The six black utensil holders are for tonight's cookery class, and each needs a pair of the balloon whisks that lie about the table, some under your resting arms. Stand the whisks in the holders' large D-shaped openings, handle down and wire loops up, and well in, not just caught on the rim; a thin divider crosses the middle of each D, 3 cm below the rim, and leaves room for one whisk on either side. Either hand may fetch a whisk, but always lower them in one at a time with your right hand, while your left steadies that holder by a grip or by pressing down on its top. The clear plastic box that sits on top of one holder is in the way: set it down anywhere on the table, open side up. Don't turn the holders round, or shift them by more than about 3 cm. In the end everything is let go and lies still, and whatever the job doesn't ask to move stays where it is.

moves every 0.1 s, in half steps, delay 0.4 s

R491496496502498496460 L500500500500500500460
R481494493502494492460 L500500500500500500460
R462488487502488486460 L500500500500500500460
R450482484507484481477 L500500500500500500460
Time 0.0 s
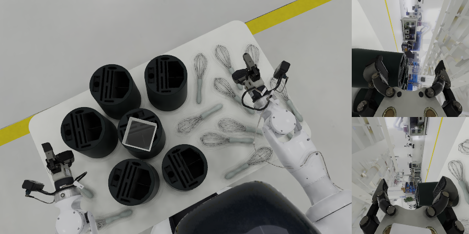C578 R555744353456506590499600493121e618733226 L403745283465509593497400508121e456727151

R439474479508480477489 L503498493495500497460
R434474476509478476500 L505498485491500496473
R450476484508484484500 L503494484493500497489
R450480484508484484500 L505498480488500497500
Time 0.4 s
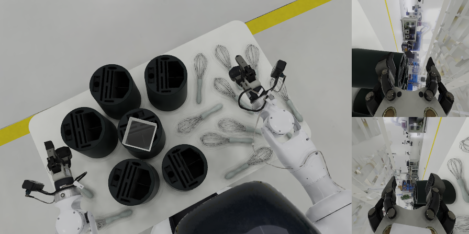C578 R549742351451509587509599495072e619732228 L403745283465509593497400508065e455727150

R439478479510480478500 L510498474485500495500
R451478482508484482500 L508496477489500495500
R450476484510484483500 L512500475485502493500
R439476479512478479500 L515506467479502493500
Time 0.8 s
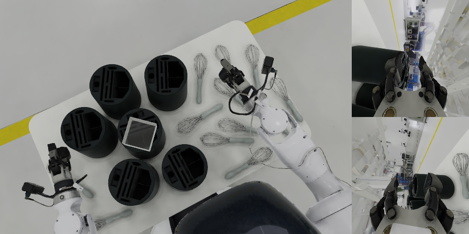C578 R538738347442513580524597502069e622731233 L404745280465517592494401516038e455725147

R450478484509482485500 L511498472485500495500
R452478484511484485500 L513504471483500494500
R441478479513478482500 L519512463477500492500
R451478482510482487500 L515508472483500494500
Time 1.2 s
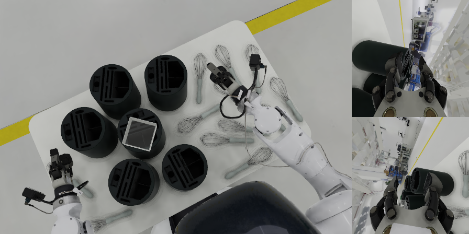C578 R526734343434517573537592512069e623729239 L407745274467530590489405528038e455723143

R452476484513484486500 L516510470483500494500
R439478479513478482500 L521520464477500492500
R450478484510482487500 L518514471483502494500
R453476487514482489500 L520516472483502494500
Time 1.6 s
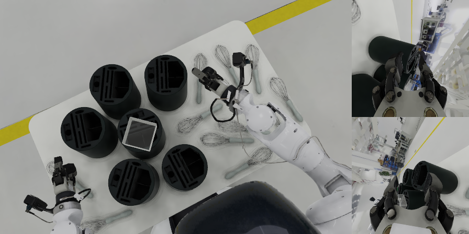C578 R516730339427519566544586524069e622728247 L410747268469543585484410540038e455720139

R441478479517478483500 L524524463477500492500
R452478484512482488500 L519518473484500492500
R452478484512482488500 L519518473484500492500e485486491
R443480480516478485500 L524526463477500492500e481484489
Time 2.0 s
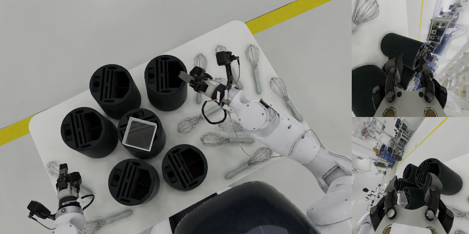C578 R505727335421523557549579537069e620726255 L414752262472557577480418553038e455719136

R452478484513482491500 L522522471481502493500
R449476485515482491500 L524522472481502493500
R441478479517476488500 L528528464477500492500e484490497
R450478484512480492500 L523520475484500492500e476486495
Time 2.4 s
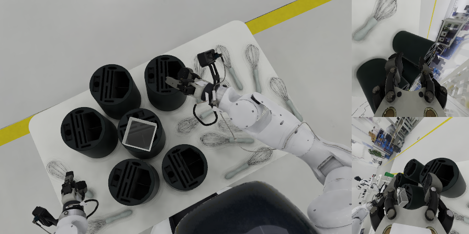C578 R494724331416526547551569552069e616724263 L418757254475569568475428565038e454717135

R451476486514482493500 L522524471481502493500
R439478479518476491500 L528528462477502492500
R449478481514480493500 L524522472481502493500e450466499
R450478484516482494500 L525524470480502495500e450466503
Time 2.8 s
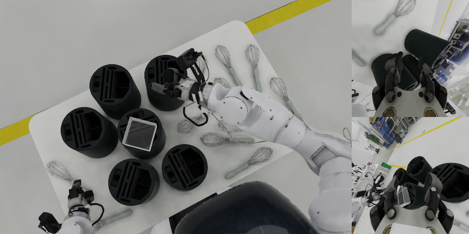C578 R484720327412528538547560565069e610721270 L423762248480579557471439574038e451714134

R439478479519476491500 L528528462477502494500
R449478481513480495500 L524522472481502493500
R449476485515482496500 L524520472481500493500e466480511
R441478479519476493500 L529526461477500492500e461476513
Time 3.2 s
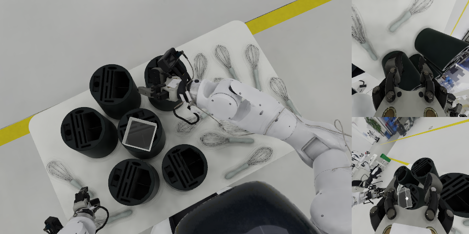C578 R474717323409530528540550577069e603718277 L428767241484588545468452582038e443709134

R449478481513480495500 L523522469483502494500
R450478484514480498500 L521522468480502495500
R439480479519476498500 L529526461477500494500e467482520
R450480484514482498500 L524520472483500494500e458472520
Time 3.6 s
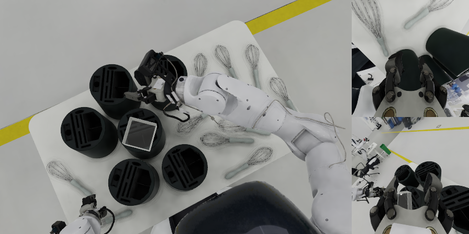C578 R463713318407532516528538588069e594714282 L434772234490595531465468588038e436706136

R449478481514480498500 L519520469484502497500
R439478479519474498500 L522526466483502494500
R449480481514480498500 L521522474485500493500e470482521
R449478481513482500500 L516522481488500497500e466480526
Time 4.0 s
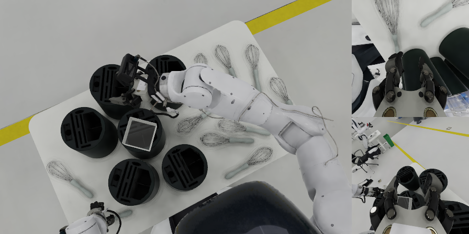C578 R453709315406533506516529594069e585710286 L439777227494598517464482592038e431703139

R446480479518476499500 L512526479487502499500
R449480481515480500500 L514524480488500497500
R458482487513484501500 L510522487493500497500e483492518
R462486487511486501500 L508522493e477484520
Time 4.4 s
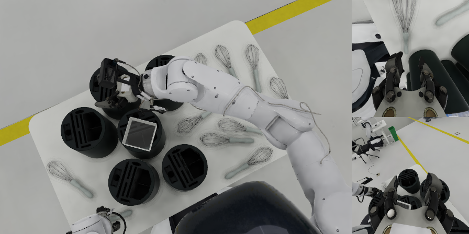C578 R443706311406534495501518598069e575704289 L443781222497600507464492593038e427701142

R467486489508488502500 L502520492496502500500
R475488488506490501500 L503516493
R479492493506492501500 L503514497e486492516
R482492492506492501500 L501514498e481486518
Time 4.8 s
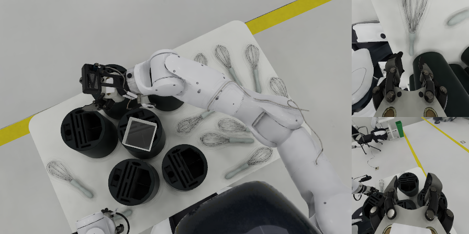C578 R434703307407534486488508599069e565698289 L445786219499600502464498593038e424700145

R483494494504494500500 L494512499
R485494493504494502500 L496510500
R485494493504494502500 L499510502
R485496493504494500500 L502512501e490496511
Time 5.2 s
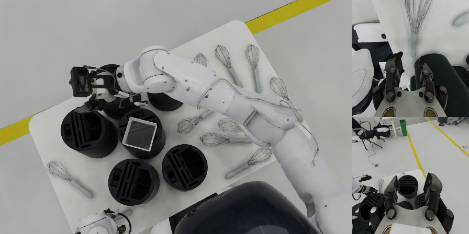C578 R430701306408534481482504598069e560695289 L446789218500600501464499593038e422699147

R491496496 L502508501e487490514
R496496498 L496502498
hold
hold
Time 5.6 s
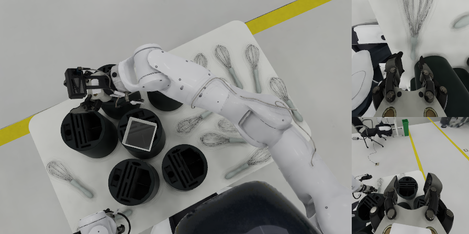C578 R427700305409534478478501597069e557692288 L446791218500600501464499593038e421698148

hold
R499500497500500500515 L487516505500504500500
R499500497500500500515 L473532510500506500500
R498500499500500500510 L479524508
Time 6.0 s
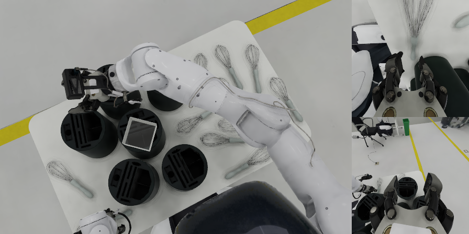C578 R427700305409535478477501597069e556691288 L446792218499600500464499593038e420698150

L494524504
L501530503e495504515
L501530498e492502518
L495522497
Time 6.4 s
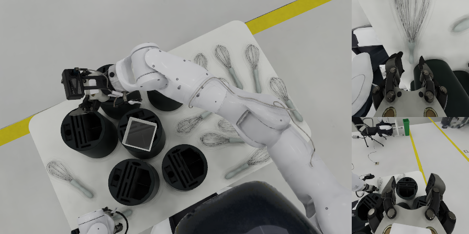C578 R427700304409534478477501597083e556691288 L442795219499600500466499594038e420699151

L496518500
L502518501
L502516501
L502516501e494498513
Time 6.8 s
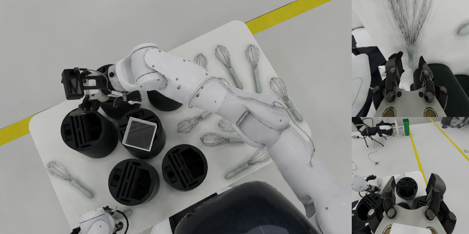C578 R427700304409534478477501597083e556691288 L442801219499600500467499594038e420700153

L502516501e492498516
L498512499
L498506499
L499500502
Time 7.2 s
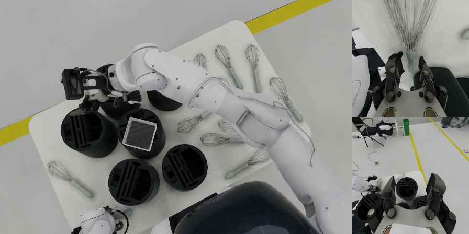C578 R427700304409534478477501597083e556691288 L442804219500600501466499594038e420701154

hold
hold
hold
hold
